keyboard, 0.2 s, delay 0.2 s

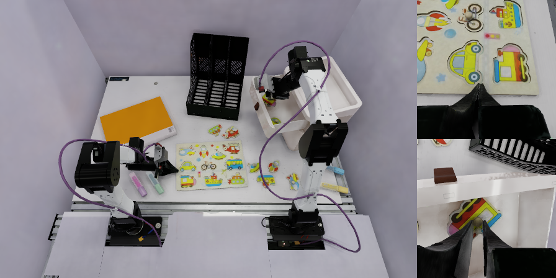R 236 748 634, -55 80 23, -10 -34 94, 12. L -154 933 394, 96 29 6, 9 -10 -99, 0. Camera 957, -2 86 51, 100 2 0

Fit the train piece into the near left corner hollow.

R> a1 r29 s2 i2 e6 x12 L> a1 r1 w1
